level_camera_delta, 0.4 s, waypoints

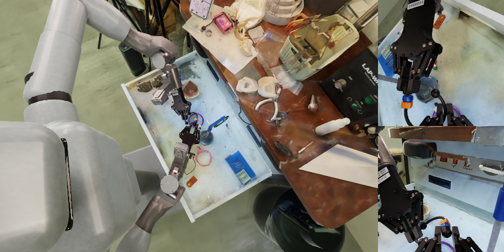R 22 794 204, 35 11 93, 94 0 -35, 16. L -18 824 248, 26 62 -74, -87 49 10, 5. Camera 924, 0 97 25, 100 0 0

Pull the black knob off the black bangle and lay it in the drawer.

R495498488500500500484 L500500500500500500495
